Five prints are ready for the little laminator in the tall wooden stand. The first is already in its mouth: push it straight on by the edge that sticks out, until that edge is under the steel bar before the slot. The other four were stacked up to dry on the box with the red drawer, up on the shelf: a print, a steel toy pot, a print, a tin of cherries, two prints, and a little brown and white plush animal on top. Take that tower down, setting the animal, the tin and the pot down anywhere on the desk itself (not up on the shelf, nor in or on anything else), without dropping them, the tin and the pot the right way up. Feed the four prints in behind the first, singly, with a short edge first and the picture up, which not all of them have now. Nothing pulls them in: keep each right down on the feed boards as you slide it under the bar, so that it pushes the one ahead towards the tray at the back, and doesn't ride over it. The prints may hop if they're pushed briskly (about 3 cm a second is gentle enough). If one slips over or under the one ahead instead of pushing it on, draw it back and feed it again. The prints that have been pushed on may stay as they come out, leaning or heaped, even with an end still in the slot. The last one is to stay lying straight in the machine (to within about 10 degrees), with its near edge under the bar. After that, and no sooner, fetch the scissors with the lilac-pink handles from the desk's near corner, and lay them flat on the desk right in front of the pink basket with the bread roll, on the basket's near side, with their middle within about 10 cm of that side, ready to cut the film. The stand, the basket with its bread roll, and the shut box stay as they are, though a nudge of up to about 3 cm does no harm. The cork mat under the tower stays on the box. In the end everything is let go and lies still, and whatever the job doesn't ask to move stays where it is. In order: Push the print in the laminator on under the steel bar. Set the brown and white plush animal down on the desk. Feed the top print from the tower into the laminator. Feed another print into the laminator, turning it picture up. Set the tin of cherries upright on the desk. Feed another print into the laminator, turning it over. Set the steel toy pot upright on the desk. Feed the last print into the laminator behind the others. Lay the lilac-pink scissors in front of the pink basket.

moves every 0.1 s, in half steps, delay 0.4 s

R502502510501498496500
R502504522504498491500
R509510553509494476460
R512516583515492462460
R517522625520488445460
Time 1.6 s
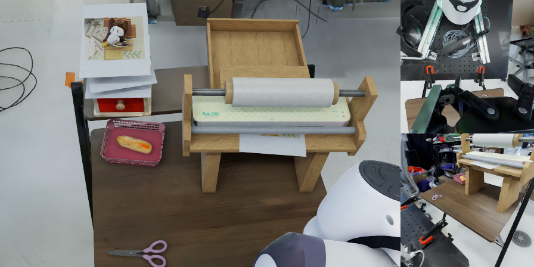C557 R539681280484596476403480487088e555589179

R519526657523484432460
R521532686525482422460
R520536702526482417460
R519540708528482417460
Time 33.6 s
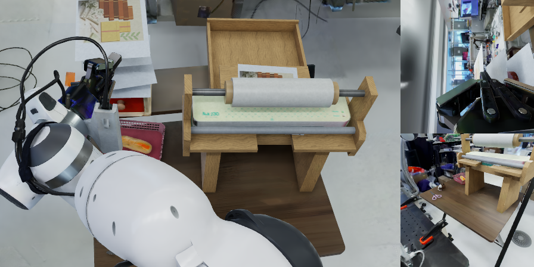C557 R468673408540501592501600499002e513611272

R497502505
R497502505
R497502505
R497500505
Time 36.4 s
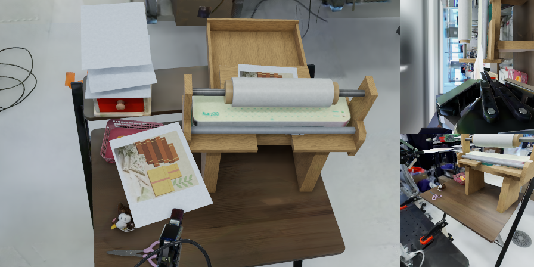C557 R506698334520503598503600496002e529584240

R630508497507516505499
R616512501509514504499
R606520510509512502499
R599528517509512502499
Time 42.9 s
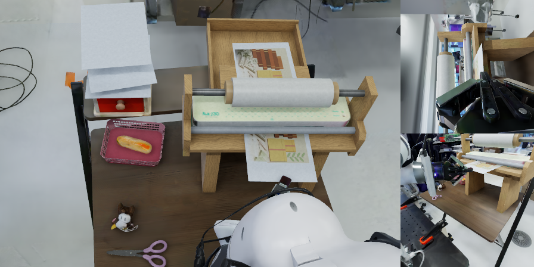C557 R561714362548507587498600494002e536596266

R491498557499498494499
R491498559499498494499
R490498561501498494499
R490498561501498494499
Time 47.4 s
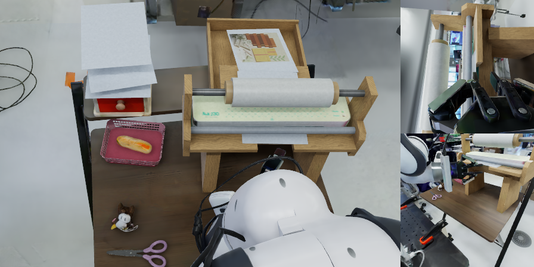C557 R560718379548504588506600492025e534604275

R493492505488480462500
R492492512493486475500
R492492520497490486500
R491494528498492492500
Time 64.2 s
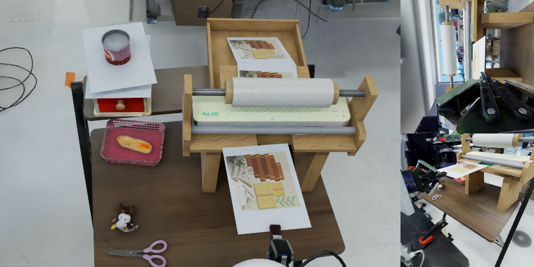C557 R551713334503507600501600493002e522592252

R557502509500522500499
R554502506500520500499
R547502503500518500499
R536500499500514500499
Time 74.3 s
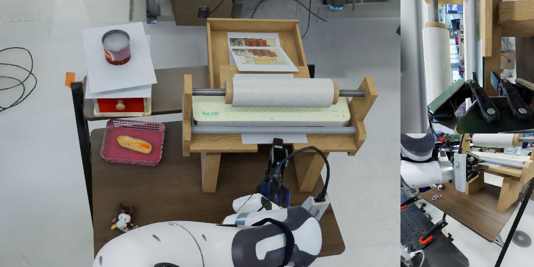C557 R557716383518506598500600494033e492623262

R504490501497512444471
R507496503492516428481
R503500505491516426490
R498502513493514432500
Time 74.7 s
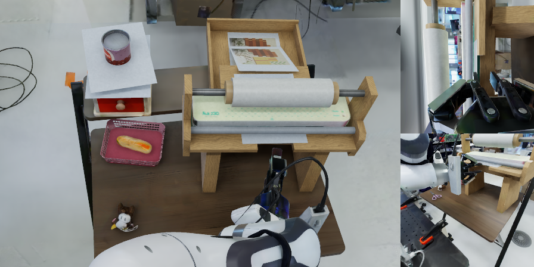C557 R557717379518506598503600493025e490623259

R498502519494510448500e458570486
R500502522497508464500e471558496
R504500532499504476500
R505498538501504485500
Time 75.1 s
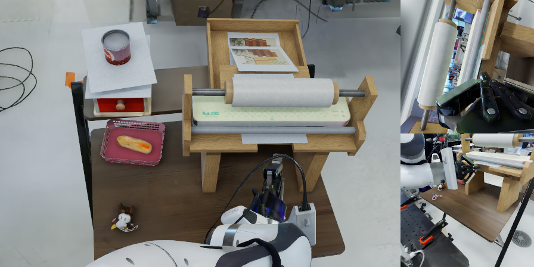C557 R558716377526505596527596488000e487625256

R506498540502504489500
R506498542502504491500
R508500541501504494500
R508500539501504494500
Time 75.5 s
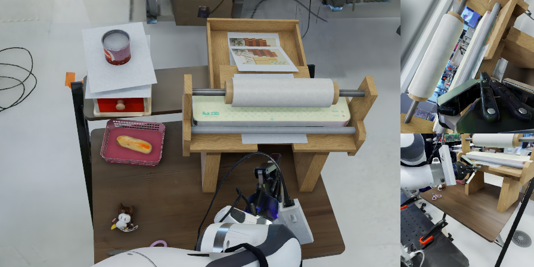C557 R557717378530502596545588484000e483631254

R508502539501504494500
R506502540501504494500
R504504540501502494500
R503504538501502494500
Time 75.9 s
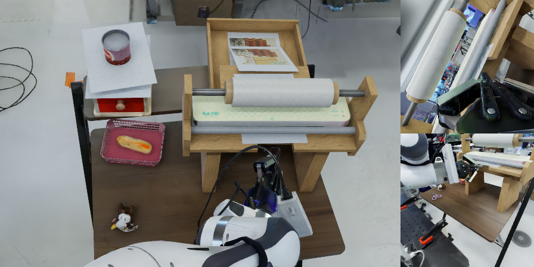C557 R557716382530501595546588484000e483632256

R503506538501502494500e505522524
R503506538499502494500e507522523
R503508534499502494500
R500512531
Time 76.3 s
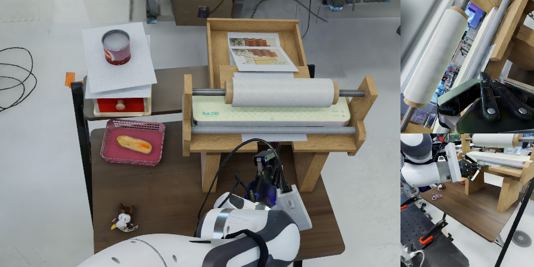C557 R557715385530501595546588485000e484633258

R499512525
R498514519
R497514517
R497514517
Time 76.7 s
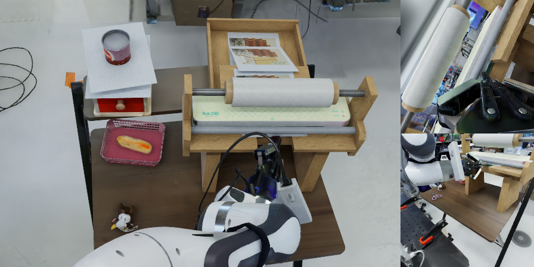C557 R558715388531500595546588485000e485633260

R497514517
R497512517
R498508513
R502502508
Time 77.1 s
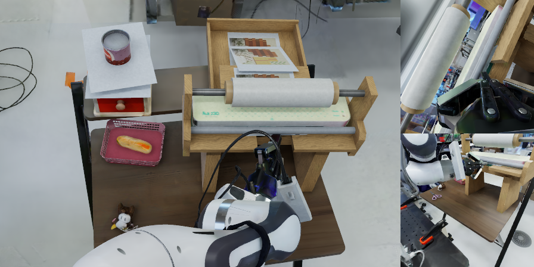C557 R558715389531501595546587485000e486633261

R500500500500500500500
hold
hold
hold
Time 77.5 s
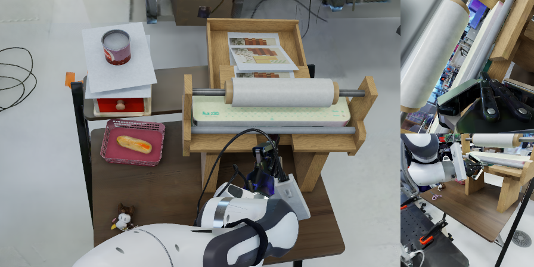C557 R557716391531501595548586484000e485635261

R500500490
R500500482
R501502453
R501502424
R501500400
R497494384e484454438
R494486397505498503500e489452445
R495484413505498505500
R498480439505500507500
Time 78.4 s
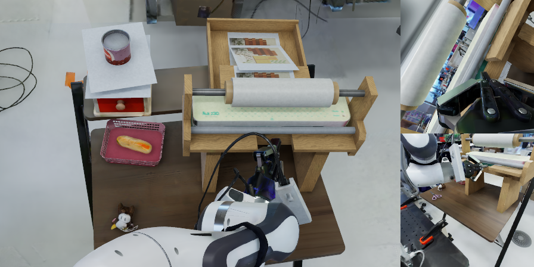C557 R558718389531502595548586482000e485635261

R500480459505500507500
R500480469505500507500
R499480476505500507500
R499482476505500507500
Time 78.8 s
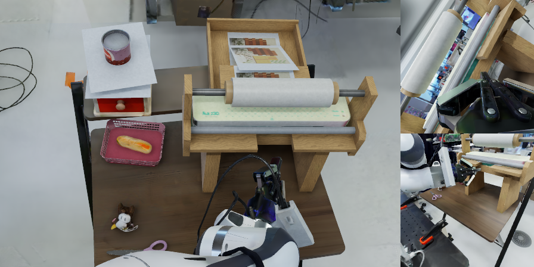C557 R558719376531502595550584481000e482634254

R500482478505498507500
R498486478505500505500
R497490484
R496496491
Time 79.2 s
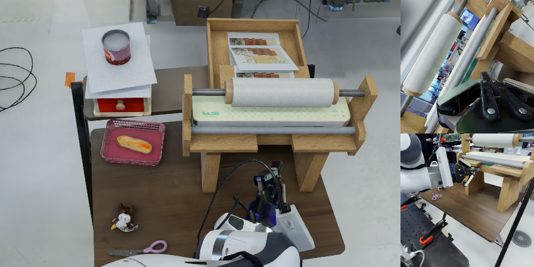C557 R558719375531503595550585481000e482632253

R497498496
hold
R501502504
R501502504
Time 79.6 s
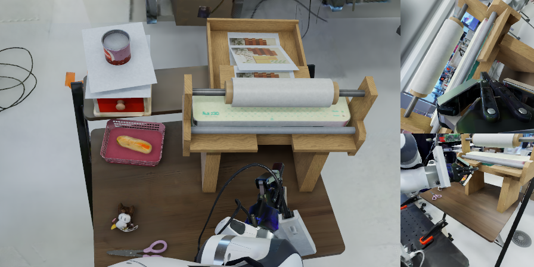C557 R558717372531501595548586483000e482629252

R501502504
R501502506
R501502506
R501502506
R501502506
R501502506
R501502504e515486515
R503502504e534464526
R505502503e553444539
R504500501e570424545
R502494502e585410546
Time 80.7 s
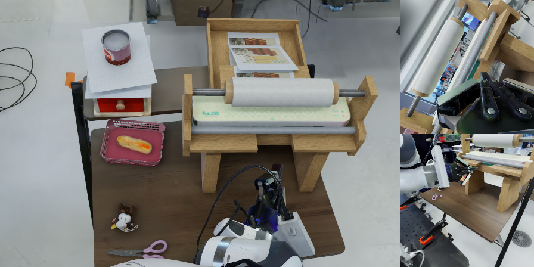C557 R557716371531501595547587484000e483628252

R498490500e594404542
R495490497e597408538
R494492491e596418532
R495500487e589434529
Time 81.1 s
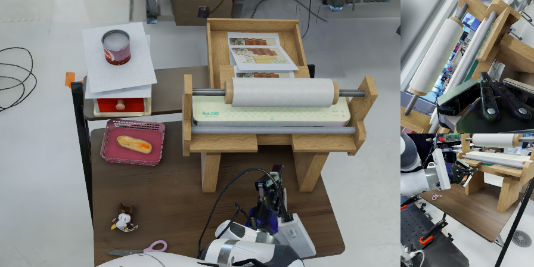C557 R558718372531499595549586485000e487625256

R495506487e583450528
R498512488e580462531
R500516492e578472533
R503516495e580478533
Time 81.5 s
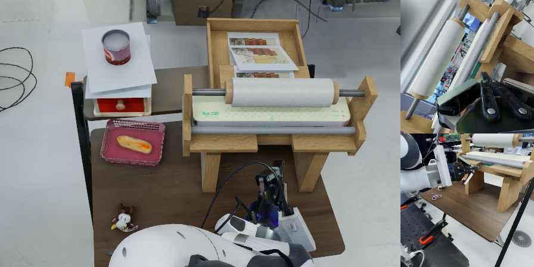C557 R558716374532500595548586484000e499614262

R504514497e584480532
R504510499e589482529
R504506499e593482526
hold
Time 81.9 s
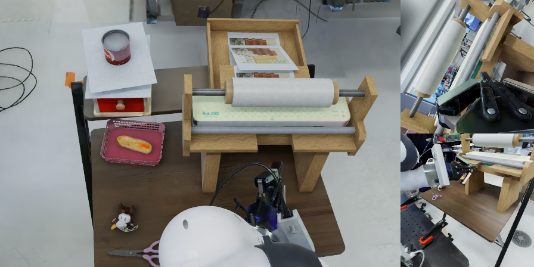C557 R557715372531500595547587484000e514605266

hold
R498502498
R491506498
R491508498
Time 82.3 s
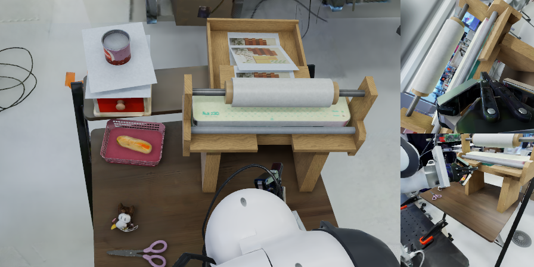C557 R558717372531501595548586484000e526602270

R498508498
R504506501
R507504503
R505504503
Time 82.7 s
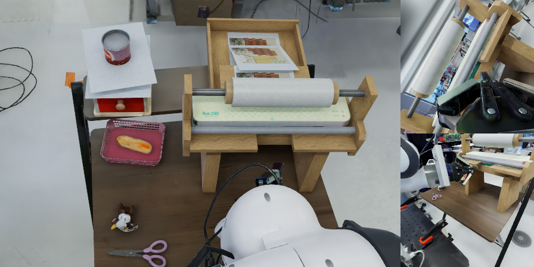C557 R558716372531501595548586484000e530601271

R503504504
R498504502
R498504502
R498504502
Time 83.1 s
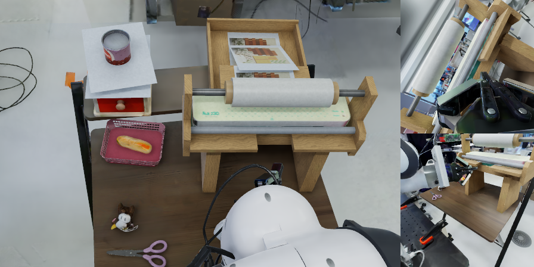C557 R558716371531501595548586484000e530601271

R498504502
R498504502
R498502502
hold
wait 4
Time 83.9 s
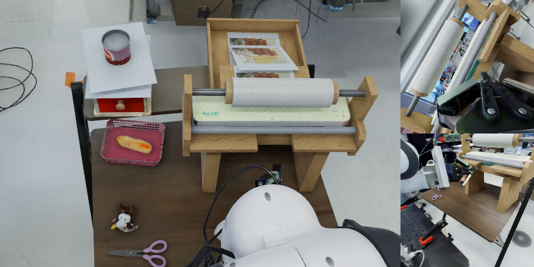C557 R558717371531501595548586483000e530601271

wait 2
R490498500498500498500
R482494500496500499500
R453484499489502494540
R430474498484504489540
R395458496475510485540
R368442494468512482540
R343430490461514479540
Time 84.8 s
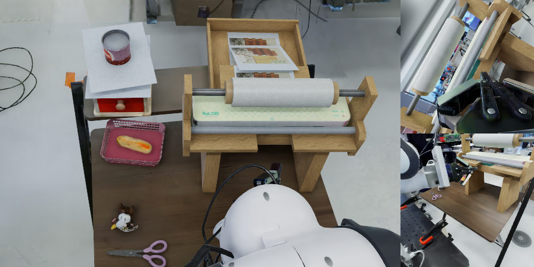C557 R556717372531501595549586484002e530601271

R331424489456512476540
R329424489455512476540
R329428491454510474539
R336436506454502472530
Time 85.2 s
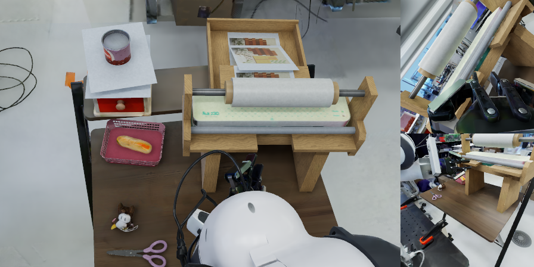C557 R541713373534508594556578473035e528597265

R339444522453494471521
R349450548453480469513
R357452571453470467500
R363458599452454465500
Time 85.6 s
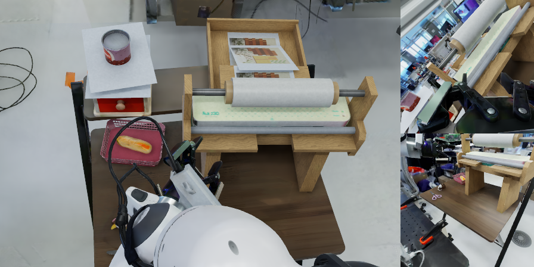C557 R515701372542520588564562455071e526592255

R366464618452444465500
R372470627452438465500
R379472630455438466500
R391478618460444471500
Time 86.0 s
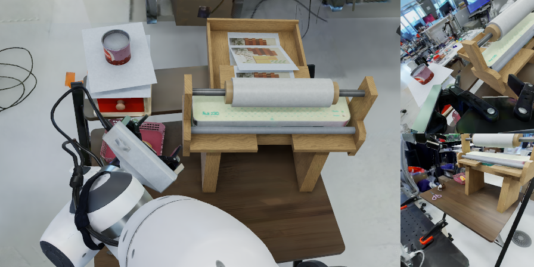C557 R491691378538532587578539452088e524592254

R396482602467450478500
R413492574476462484500
R429498555482470491500
R449504532489482498500
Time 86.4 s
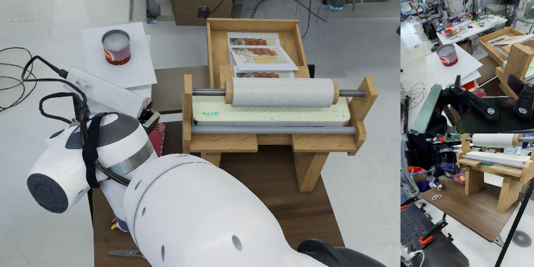C557 R477685393522545586594515468088e524595259

R463504518492488502500
R473502509495492505500
R476502503497494505500
R480500502497496505500
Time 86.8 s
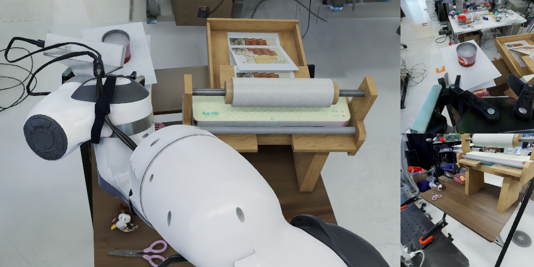C557 R467682405512555583599500486088e523601267

R480500500497496505500
R484502501497496505500
R490502500
R496502501
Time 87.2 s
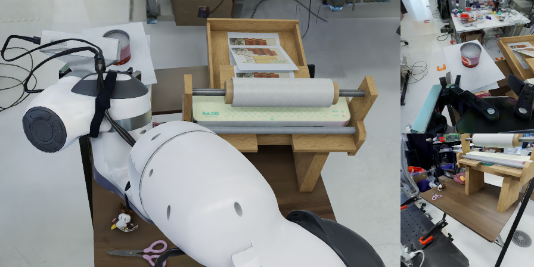C557 R464682407510556582599498490088e523602269

hold
hold
hold
hold
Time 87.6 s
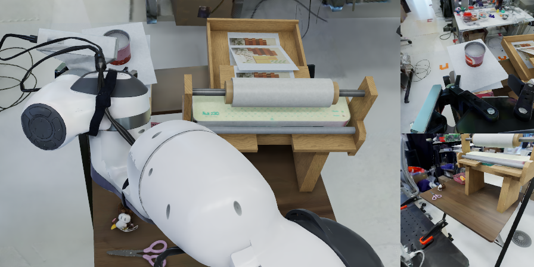C557 R462682407507557582600500491088e523603269

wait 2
R502506508
R501512516
R500528541
R500544563
R498540560
R496546570
R492548575
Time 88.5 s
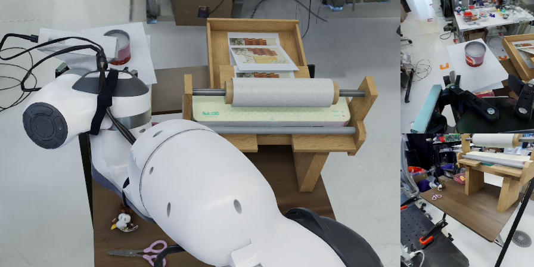C557 R462683408507558581600500492088e522604271

R490536561
R490532561
R489526559
R490520563
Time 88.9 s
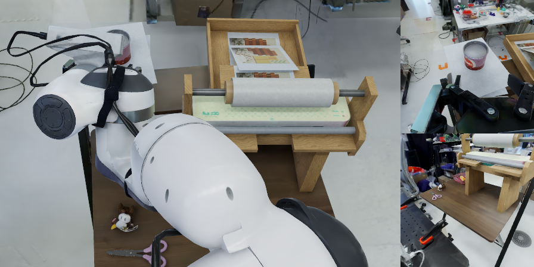C557 R463689416507558581600500491088e521611276

R493518567
R495518566
R495520568
R493518558
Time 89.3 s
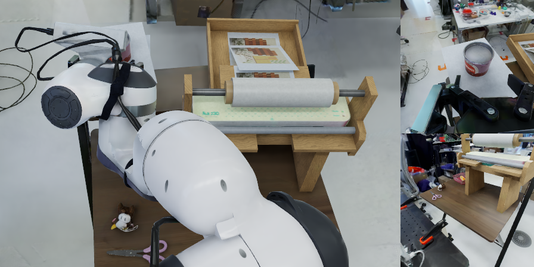C557 R463694424507558581600500491088e520619282

R492516551
R491510535
R490504520
R490500510
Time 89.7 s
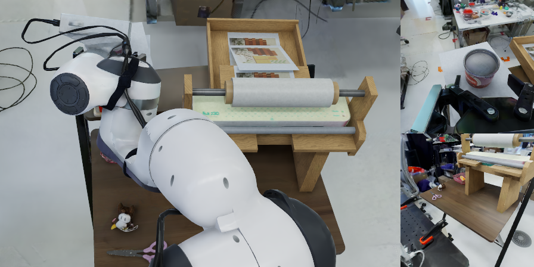C557 R464697432507558581600500492088e520628287

R493498504
R494500499502504498460
R496500499499504496460
R495502497499504496460
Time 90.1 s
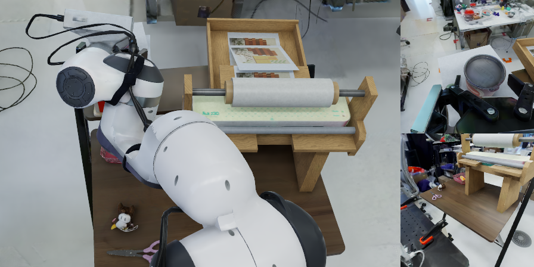C557 R464698437505558581600501492088e521635290

R495502497500502498460
R495502497502502498460
R498502498500500500460
R500494498500500500460
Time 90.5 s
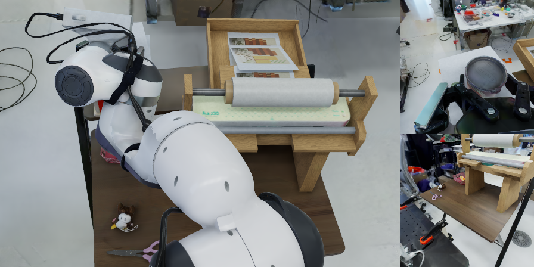C557 R464698438506558581600501492070e520636290

R502488500500500500460
R502466500
R502444500
R502428498
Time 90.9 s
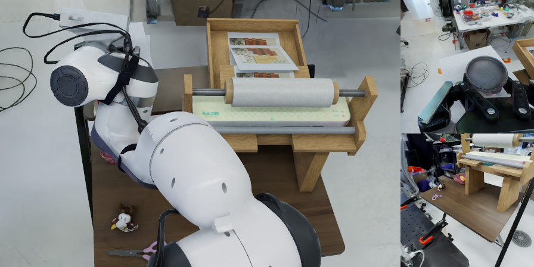C557 R463698437507558581600500491064e520636290

R505418495
R507428493
R511444492
R511466492
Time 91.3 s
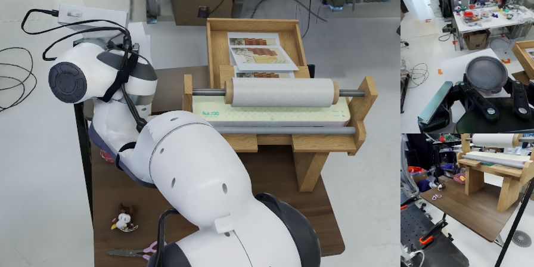C557 R462695438507557582600500491064e520636290

R511484492
R511494492
R510494490
R508494490
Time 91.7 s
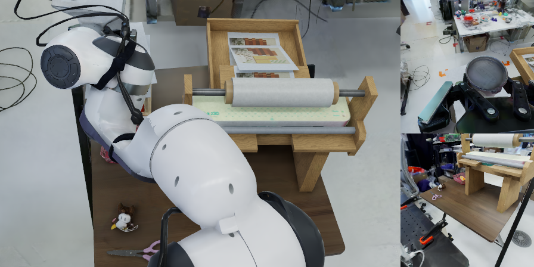C557 R462685438507557582600500491064e520633289

R508494490
R508494490
R506496491
R504496491
R503498493
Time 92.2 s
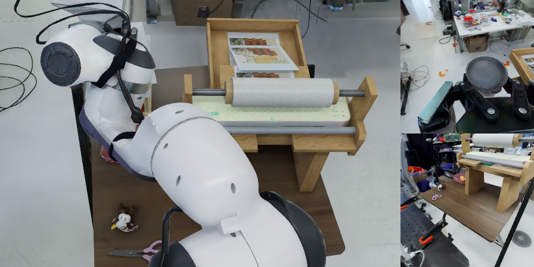C557 R462684439507557582600500491064e520632289

hold
hold
hold
hold
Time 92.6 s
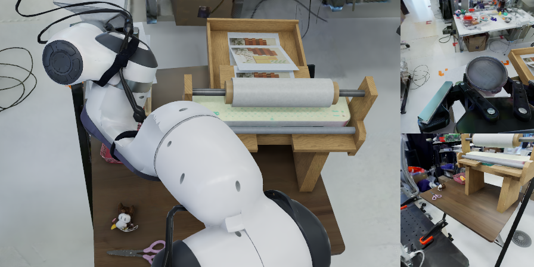C557 R463684438507558581600500491064e521631289

R499500504
R497500505
R497500505
R496500503
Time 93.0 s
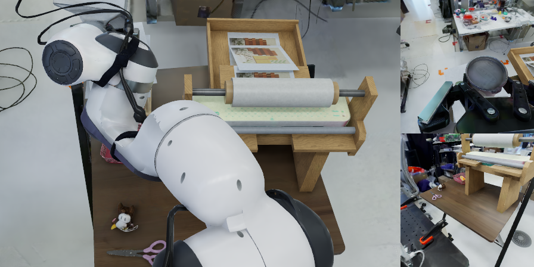C557 R463684437507558581600500491064e521629288

R496500503
R496500503
R497500495
R499500484
R501498455
R504498428
R510492386
R520488353
R530488321
R540488298
R555500293502506498490
R567510293500508498490
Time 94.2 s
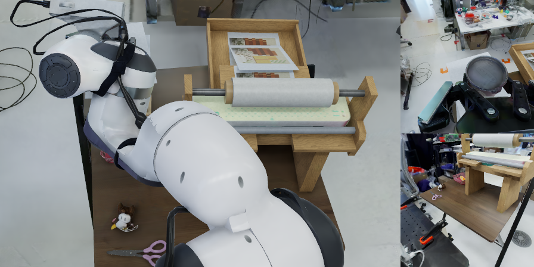C557 R461685429506558581600501492064e522621284

R584530308500512500490
R595544322502516500490
R610564344504522499490
R617576359505524497490
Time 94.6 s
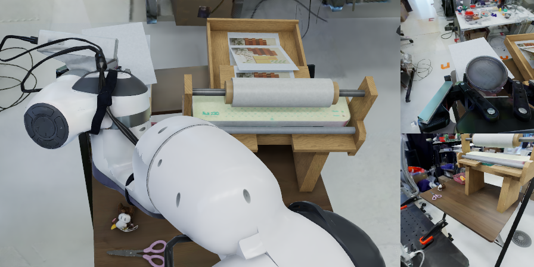C557 R461685405506558581600500493064e525604271

R617586371506526499490
R617588381506526499490
R617586399508524500490
R617584413508522500490
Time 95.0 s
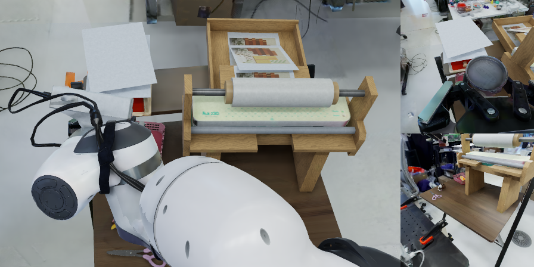C557 R472695380511560580599500486064e528593258

R625580441510520500490
R631578462510518500490
R638578495509514502490
R642584519509512502490
